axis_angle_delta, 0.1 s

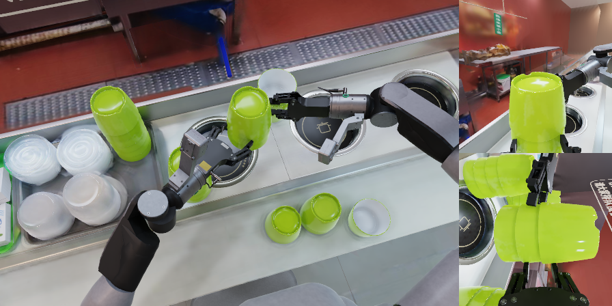R 520 -155 329, 44 87 -22, 18 16 97, 35. L 474 -50 315, 54 -82 -20, -84 -55 1, 70. Camera 121 76 1047, 39 -12 -91, -30 -96 0

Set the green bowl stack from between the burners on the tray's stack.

right position: 0.4 4.3 3.5; rotation: -0.02 -0.31 0.95 1.6; gripper: 3.5
left position: 0.7 2.9 3.5; rotation: -0.39 -0.69 -0.60 1.1
